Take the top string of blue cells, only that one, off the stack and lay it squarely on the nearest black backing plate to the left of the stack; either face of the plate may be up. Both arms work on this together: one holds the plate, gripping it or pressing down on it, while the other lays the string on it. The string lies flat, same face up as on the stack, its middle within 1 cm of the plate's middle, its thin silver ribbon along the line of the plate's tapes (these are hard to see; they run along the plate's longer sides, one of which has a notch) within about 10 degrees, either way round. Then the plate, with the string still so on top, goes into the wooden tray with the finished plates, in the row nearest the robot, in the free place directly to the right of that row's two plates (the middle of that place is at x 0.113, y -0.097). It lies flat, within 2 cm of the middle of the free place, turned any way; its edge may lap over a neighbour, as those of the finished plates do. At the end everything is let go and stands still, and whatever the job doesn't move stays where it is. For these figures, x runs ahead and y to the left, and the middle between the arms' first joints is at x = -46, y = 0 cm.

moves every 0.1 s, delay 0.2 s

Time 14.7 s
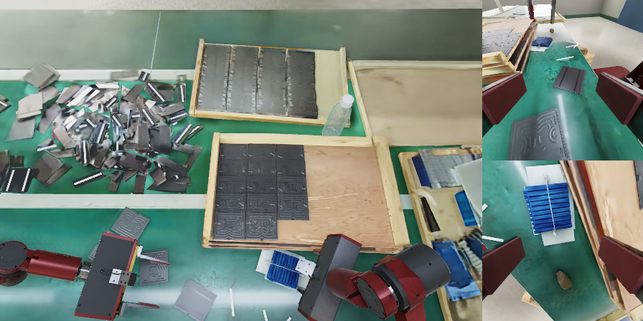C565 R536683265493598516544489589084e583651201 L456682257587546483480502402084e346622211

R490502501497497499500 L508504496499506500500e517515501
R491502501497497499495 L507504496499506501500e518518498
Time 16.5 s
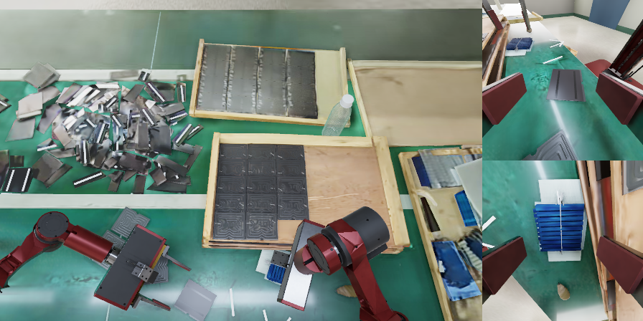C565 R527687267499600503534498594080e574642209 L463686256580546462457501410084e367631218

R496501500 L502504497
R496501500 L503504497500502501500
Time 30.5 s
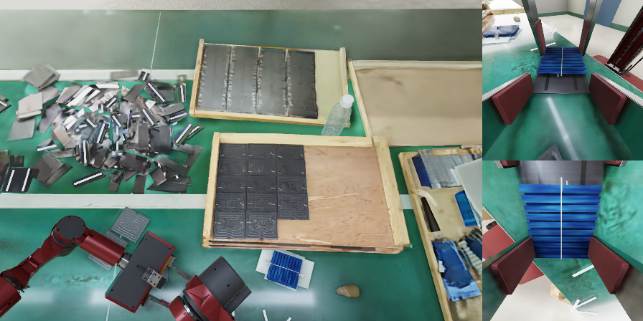C565 R478697245500600500548500587060e540631198 L464697253578546458453500412066e375634218

R497500502
R497500502
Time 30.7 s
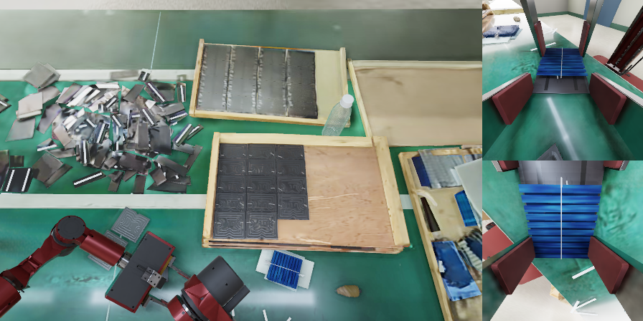C565 R478697245500600500548500588060e540630198 L464697253578546458453500412066e375634218

R498500501
R498501501
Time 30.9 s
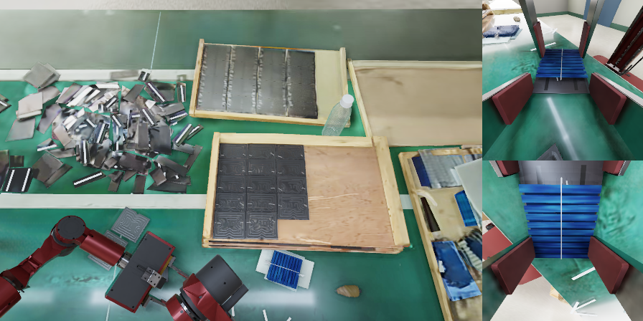C565 R477697246500600500548500588060e539629198 L464697253578546458453500412066e375634218

R498501502
R497500502
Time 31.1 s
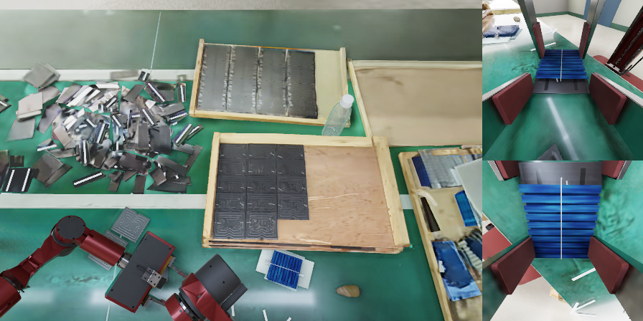C565 R477697246500600500548500588060e539629199 L464697253578546458453500412066e375634218

R497501501
R498501501
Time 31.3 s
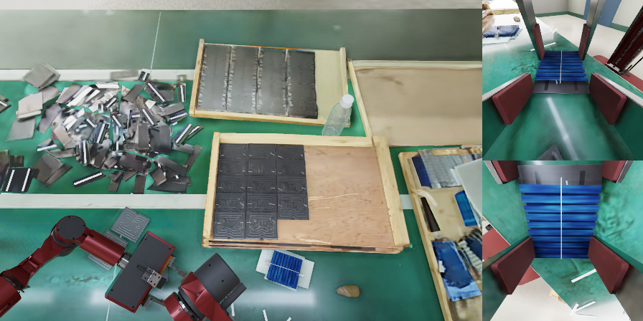C565 R477697246500600500548500588060e539628199 L464697253578546458453500412066e375634218

R499501501
R498501501
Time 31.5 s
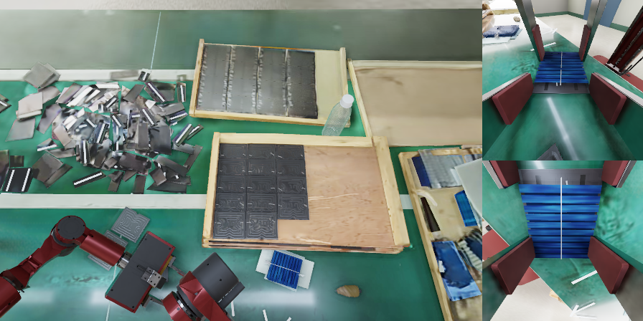C565 R476698247500600500548500588060e538627199 L464697253578546458453500412066e375634218

R498502501
R499502501
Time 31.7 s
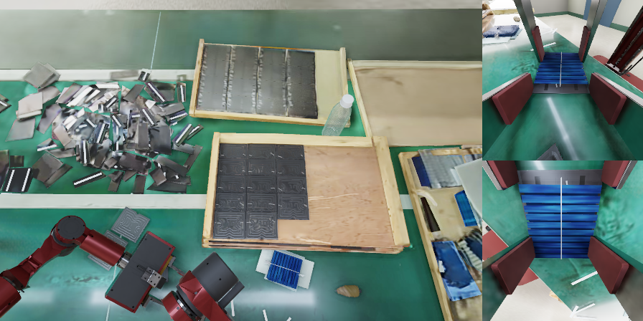C565 R476698247500600500548500588060e538627200 L464697253578546458453500412066e375634218

R500502500
R500502500
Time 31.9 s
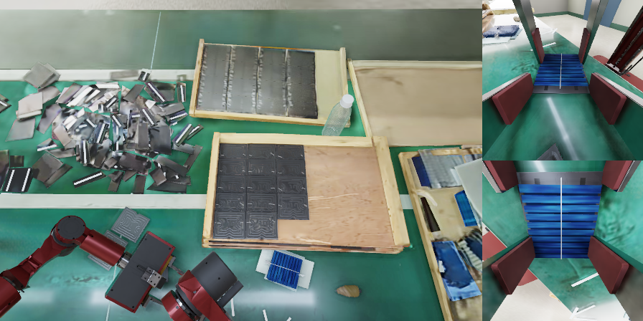C565 R476698247500600500548500588060e538627200 L464697253578546458453500412066e375634218

R500502500e496499496
R500503500e496499495
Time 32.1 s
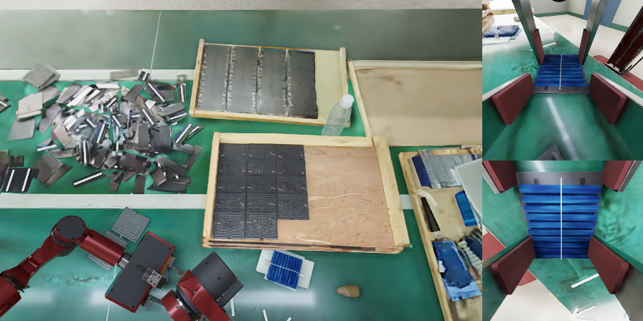C565 R475699247500600500548500588060e538627199 L464697253578546458453500412066e375634218

R499503499
R500500500
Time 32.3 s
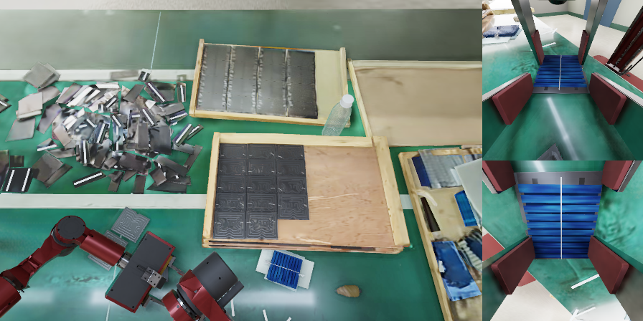C565 R476699247500600500549500587060e537627199 L464697253578546458453500412066e375634218

R500500500
R500501499
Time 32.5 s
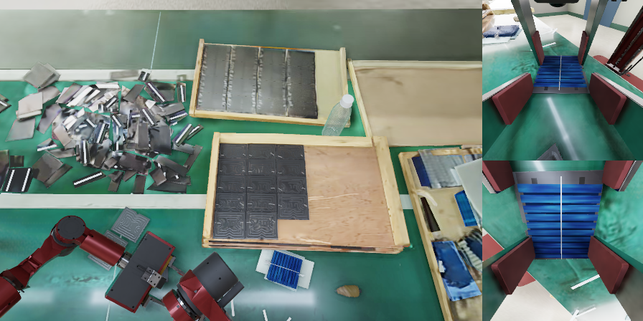C565 R476699247500600500549500587060e537627198 L464697253578546458453500412066e375634218

R500499500
R501498500
